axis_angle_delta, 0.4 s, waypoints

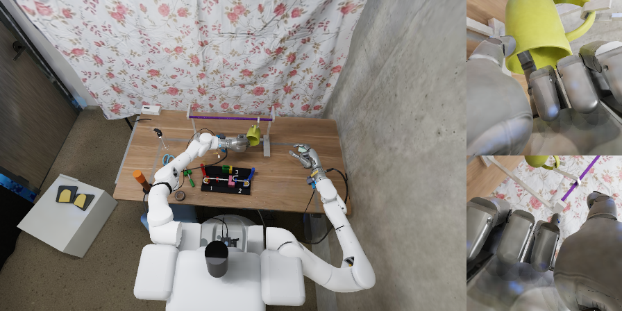R 488 -317 348, 42 86 -28, -82 49 30, 43, tips -65 -135 237, -61 -188 238, -29 -143 139, -8 -144 135, 11 -149 126. L 672 -83 158, 87 -36 -33, -29 -92 25, 2, tips -57 161 215, -57 171 217, -33 154 124, -12 156 120, 8 162 113. Camera -193 -43 1420, 51 2 -86, 5 -100 0

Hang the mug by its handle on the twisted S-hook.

right rotation: -0.35 -0.34 -0.87 0.1; gripper: 4.5; thumb: 0.0 0.0 0.0; ring: 0.0 0.0 0.0
left position: 0.1 0.1 -0.1; rotation: 0.83 -0.21 0.52 0.1; gripper: 0.8; thumb: -0.2 -0.3 0.2; index: -0.1 0.2 0.1
